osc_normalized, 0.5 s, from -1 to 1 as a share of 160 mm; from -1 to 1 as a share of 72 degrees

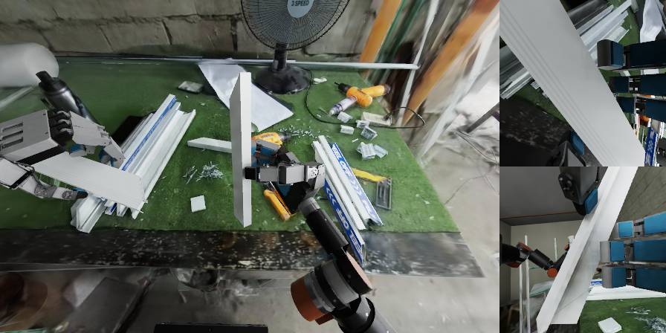R 532 -166 242, -34 91 23, -72 -41 56, 17, tips -98 -66 135, -106 -121 140, -57 -101 111, -34 -119 109. L 533 189 208, 5 -8 -100, 91 -40 8, 37, tips -103 49 144, -110 133 142, -73 131 134, -27 109 93. Camera 290 -193 582, 59 3 -81, 2 -100 -2

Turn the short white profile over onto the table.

[0.128, -0.177, -0.055, 0.248, 0.234, -0.010, 0.78, 0.000, 0.000, 0.000, 0.000, 0.000, 0.000, -0.003, -0.005, 0.006, 0.000, 0.000, 0.000, 0.035, -0.328, 0.029, 0.002, 0.012, -0.008, 0.58, 0.000, 0.000, 0.000, 0.000, 0.000, 0.000, 0.000, 0.000, 0.000, 0.000, 0.000, 0.000]
